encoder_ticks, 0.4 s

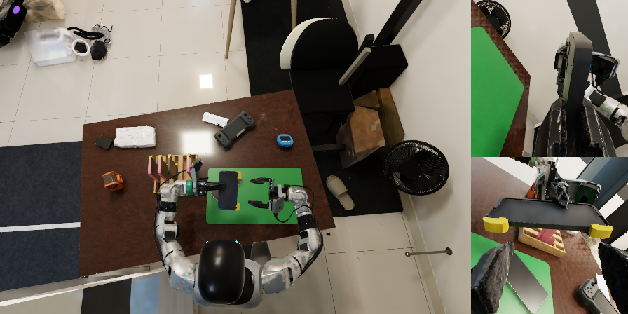R joints -40 -51 26 20 44 -39 71, 283 -82 211, 9 99 -6, 84 -4 54, 76. L joints -58 39 -14 32 -66 70 -67, 309 31 209, 3 -100 9, -52 6 85, 10. Camera 73 -29 1151, 35 1 -94, 0 -100 -1
1590,1472,2346,2275,2546,1599,2851,76,1388,2496,1884,2410,1298,2840,1289,10

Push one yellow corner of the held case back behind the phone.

1590,1472,2346,2275,2546,1599,2851,77,1383,2496,1887,2413,1293,2842,1288,0
